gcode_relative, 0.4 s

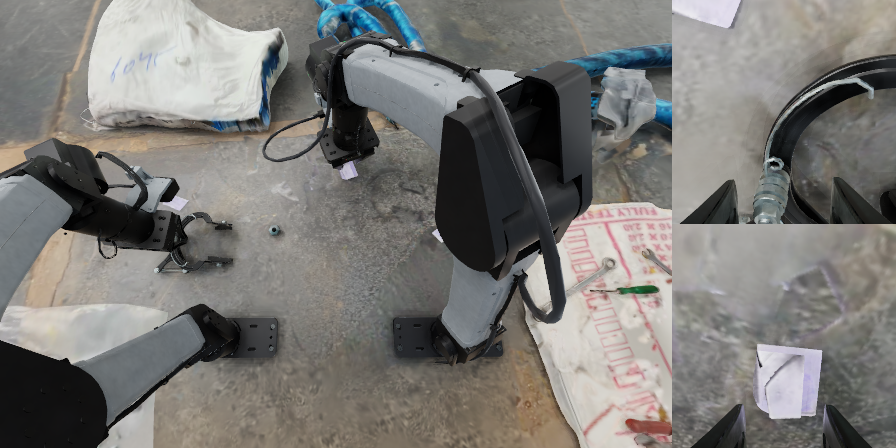R 354 -25 46, 3 0 -100, 36 -93 1, 39. L 186 326 45, 6 0 -100, -8 -100 0, 46. Camera 57 -4 546, 30 0 -95, 0 -100 0

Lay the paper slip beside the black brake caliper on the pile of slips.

T1 G91 G1 X-49.6 Y-74.2 Z8.7 A4.2 B-2.2 C-24.8 S58.7
T2 G91 G1 X8.1 Y2.4 Z39.4 A4.2 B-10.1 C6.0 S48.4
